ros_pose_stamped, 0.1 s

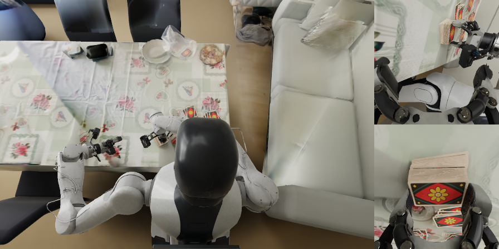R 337 195 32, -4 9 -100, 88 48 1, 81. L 270 424 115, 39 -72 -58, 28 -50 82, 120. Camera -16 34 1228, 35 0 -94, 1 -100 0
right_pose: {position: {x: 0.3365, y: 0.1953, z: 0.0321}, orientation: {x: -0.510, y: -0.859, z: -0.028, w: 0.040}}
right_gripper: {position: 0.0810}
left_pose: {position: {x: 0.2702, y: 0.4236, z: 0.1150}, orientation: {x: 0.859, y: 0.222, z: 0.114, w: 0.446}}
left_gripper: {position: 0.1198}

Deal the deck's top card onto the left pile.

right_pose: {position: {x: 0.3364, y: 0.1960, z: 0.0420}, orientation: {x: -0.511, y: -0.858, z: -0.029, w: 0.040}}
right_gripper: {position: 0.0791}
left_pose: {position: {x: 0.2701, y: 0.4236, z: 0.1149}, orientation: {x: 0.860, y: 0.222, z: 0.114, w: 0.446}}
left_gripper: {position: 0.1201}
